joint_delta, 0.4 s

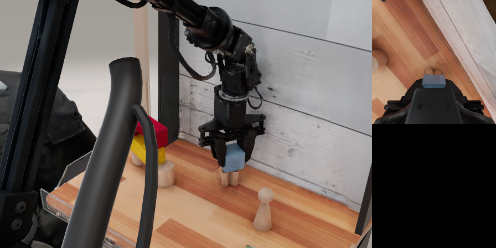R joints 2 29 7 2 54 -56, 371 -1 49, 1 0 -100, 82 -57 1, 30. Camera -129 -275 435, 70 50 -51, 58 -82 0

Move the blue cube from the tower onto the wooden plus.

R501500503500498501512
